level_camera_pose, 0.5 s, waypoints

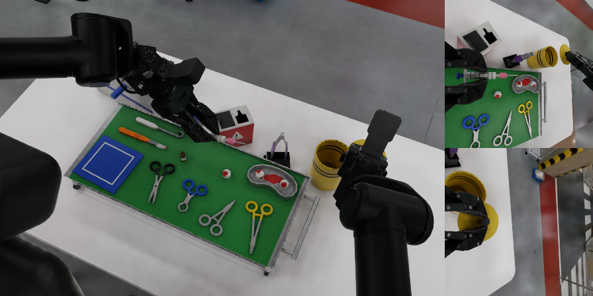R 328 866 559, 37 64 67, 87 1 -49, 18. L -16 872 609, 61 77 -19, -36 7 -93, 14. Camera 1007, 0 83 55, 100 0 0
R582716390537564567587501451018 L496718402561577481464507407014

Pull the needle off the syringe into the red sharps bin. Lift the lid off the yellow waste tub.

R594738387538564566587501450006 L493714403592539492488508401000
